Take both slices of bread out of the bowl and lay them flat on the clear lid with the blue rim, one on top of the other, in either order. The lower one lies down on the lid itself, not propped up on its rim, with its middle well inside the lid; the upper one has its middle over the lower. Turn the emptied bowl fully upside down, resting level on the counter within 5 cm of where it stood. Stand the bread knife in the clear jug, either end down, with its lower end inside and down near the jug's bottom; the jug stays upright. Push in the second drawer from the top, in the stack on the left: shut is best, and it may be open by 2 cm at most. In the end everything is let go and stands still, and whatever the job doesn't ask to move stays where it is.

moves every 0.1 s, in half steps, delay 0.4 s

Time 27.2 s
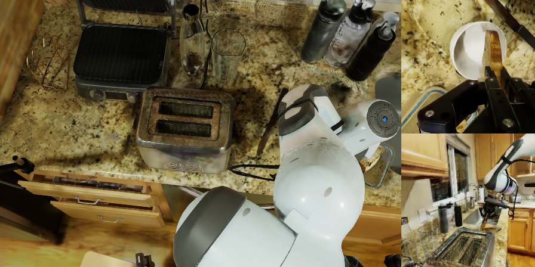C566 R576729352493594534481466592010e516605255

R505504506
R505504506
R505504506
R505504506
R505504506
R505504506
R505504506
R505502506
R507500506
R505500506
R503500503
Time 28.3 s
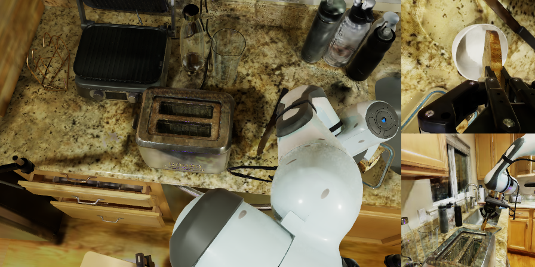C566 R575729351493594533481466592010e516605255

hold
hold
hold
R504498499497494495490
R509498498495488490490
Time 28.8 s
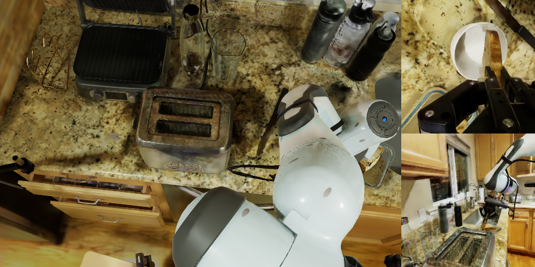C566 R576729352493594533481466592010e516605255

R517494499489478482490
R523492500485472475490
R524492503481468472490
R522492504480466469490
R521492506480466469490
R522492504480466469490
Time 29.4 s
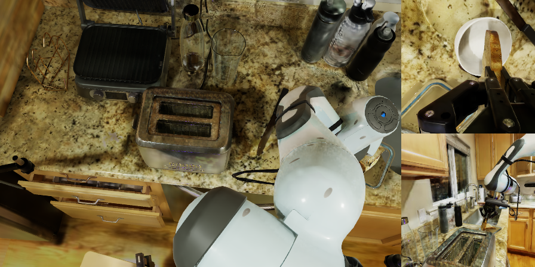C566 R578729351497596529472471591010e516605255

R524492503480466469490
R526492504480466469490
R526492504480466469490
R526492504480466469490
R526494504480464469490
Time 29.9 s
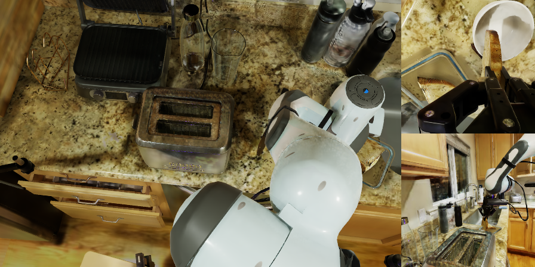C566 R583727351512598518447491584010e515606257

R528494504482464470490
R529496507482464468490
R531500507482464468490
R531504507482464468490
R533506508484464468490
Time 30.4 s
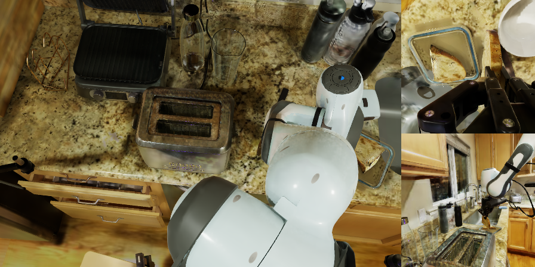C566 R589726350530595510429515569010e515606259

R535510510484464468490
R537512509484464468490
R538514511486462471490
R540516512486462471490
R542518512486462471490
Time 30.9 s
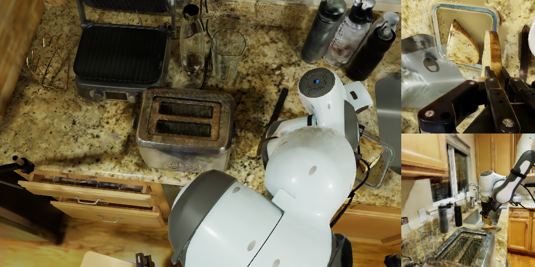C566 R596726350548587508421539546010e515608262

R542518512486462469490
R541518516486462469490
R540518518486462469490
R540518518486462469490
R540518518486462471490
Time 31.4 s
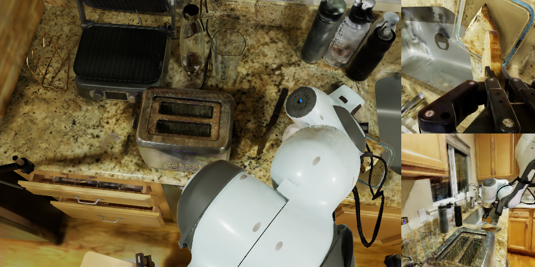C566 R604730350562577513422560520010e517611266

R540520518486462471490
R540520518486462471490
R532524518490470478490
R525526514494480484490
R519526512497488489490
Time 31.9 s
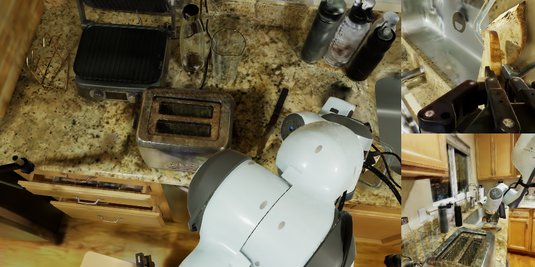C566 R612734351573564523435576494010e520615271

R514518510500494494490
R508514509
R503510509
R502508507
R502510507
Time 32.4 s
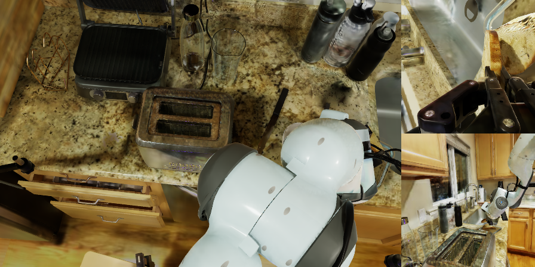C566 R617740352575557532447582478010e523620276

R503512505
R503508505
R505504506
R505498506
R502494507
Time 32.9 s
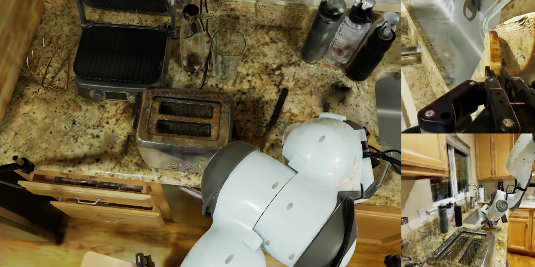C566 R617744353575557532448582476010e524622277

R502492507
R503492505
R501492504
R502494501
R500496500
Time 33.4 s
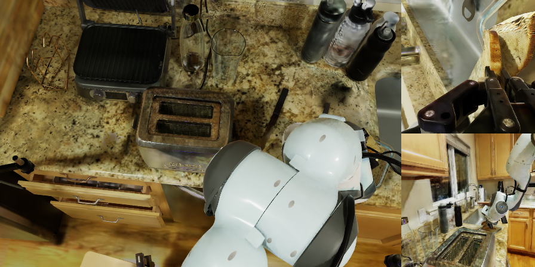C566 R618745353576557532448582477010e525623278

R498496499
hold
R498496499
R499496498
R499496498
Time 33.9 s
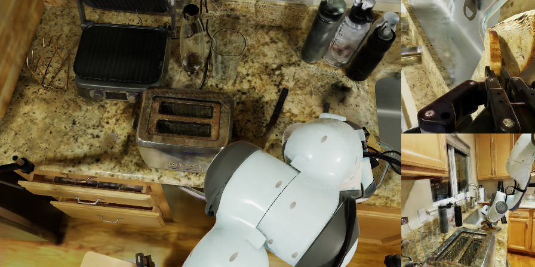C566 R618745353576556533448583478010e525623278

R499496498
R499496498
R499496498
R502496494
R505496491
R506498487
R508498486
R505500489
R500500492
R497500495500500500514
R494500498500500500510
R494500498500500500510
R494500498
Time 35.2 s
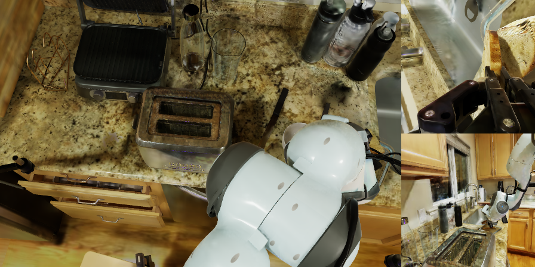C566 R620744352576556533448583478010e525623277

R495500496
R497500497
R497500495
R497500495
R497500497
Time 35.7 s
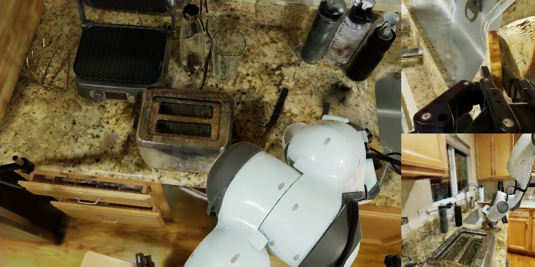C566 R620745352576556533448583478020e526623277

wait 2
R506514502500500500508
R511530505500500500508
R509536505500500500516
R507542504499500502508
R492538498499500502508
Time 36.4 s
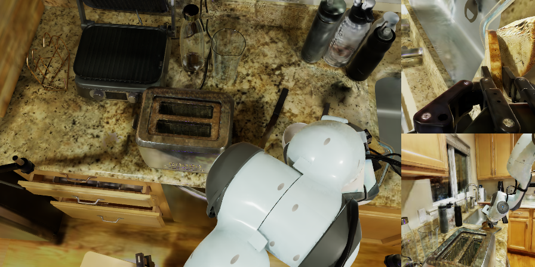C566 R619745352576556533449583478020e525623277

R478530491
R465518485
R458508481
R460480482
R465454483
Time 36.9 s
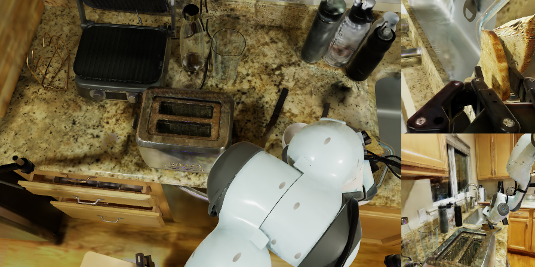C566 R618747351576556533449583478036e526624277

R462444508505508506500
R456444529507514511500
R449464554511522520500
R446486571511526526500
R459502561508520523500
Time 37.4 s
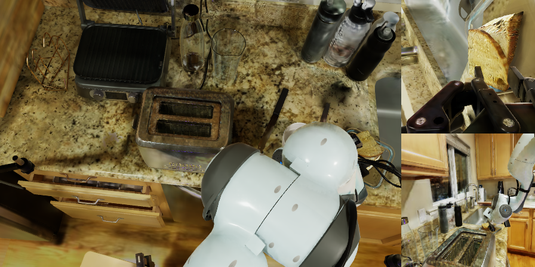C566 R612747349576556533448583479036e523621276

R464510571507520525500
R467514578510522530500
R478516568507518525500
R472520579508516529500
R466528586509518534500
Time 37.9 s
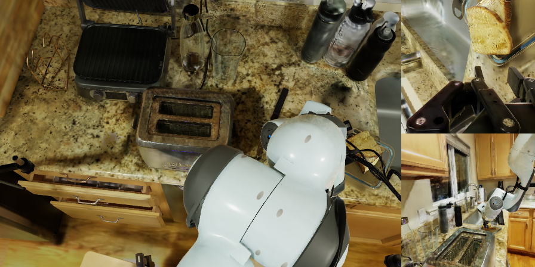C566 R602740357574561528438578494036e518617274

R457532596511520541500
R455534603512522543500
R455536602514520546500
R458538598514520546500
R460540594514520546500
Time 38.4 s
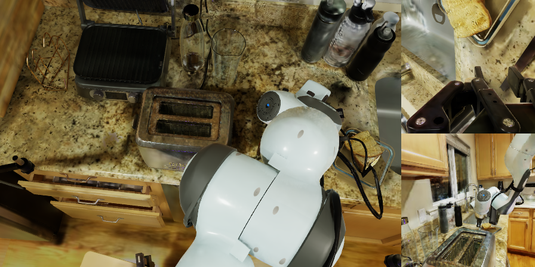C566 R596739365567571522427568507036e517617275

R458540592513520548500
R456540591513520548500
R454540591514518550500
R455540589515518548500
R461540582516516546500
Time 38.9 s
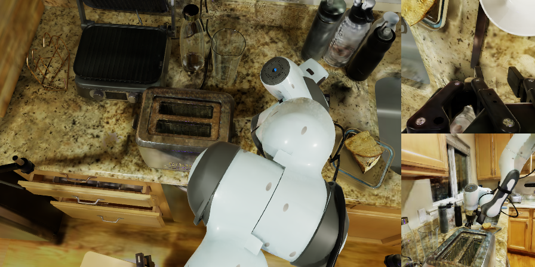C566 R582742380547586519413543525036e521621278

R473536571514512537500
R482540561512510531500
R489542553509508526500
R492542548508506523500
R496538543508504521500
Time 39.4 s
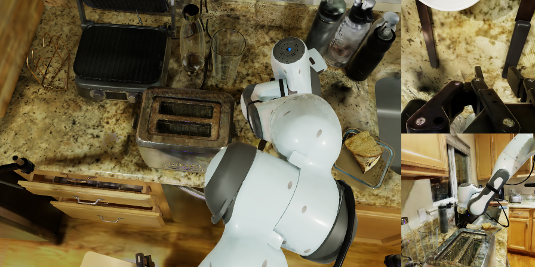C566 R570745391526594520409517538036e527627280

R502536536508502517500
R507536531507502512500
R510536528505500510500
R510536528505500510500
R510536528506500508500
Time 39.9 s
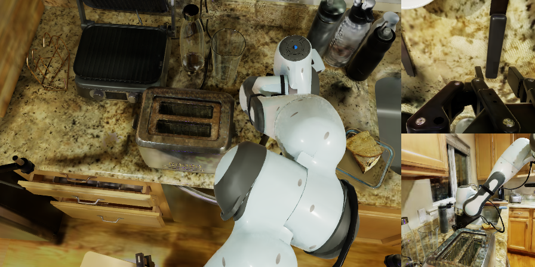C566 R566750396516596522409506542036e530632282

R510530528508500509500
R510524528508500509500
R512520529508500507500
R512516529508500507500
R512516529508500507500
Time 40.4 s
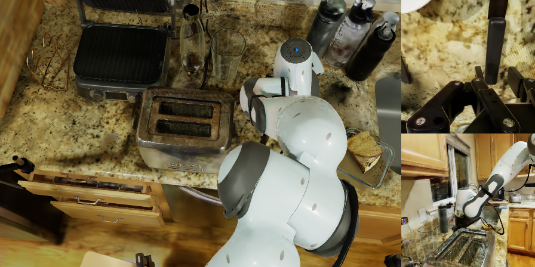C566 R566753396515597522410504543036e531634283

R512516529507500506500
R514516525507500506500
R511514518
R507510511
R503504505
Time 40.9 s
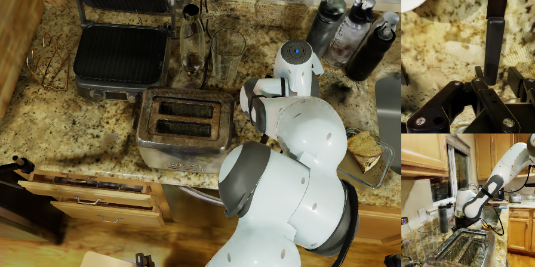C566 R566754397514596523410503543036e532635283

hold
R497492497
R495492496
R495494494
R493494494
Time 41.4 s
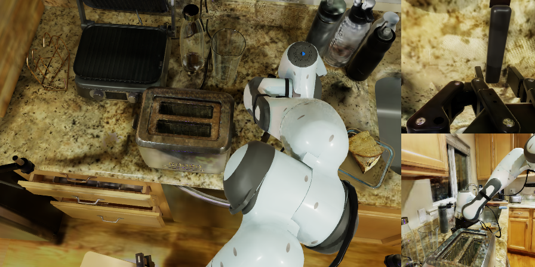C566 R568757400511596525410499543036e533639285

R493494494
R495494494
R495494494
R496496493
R497498491
R497500491
R498502491
R500502494
R503500497
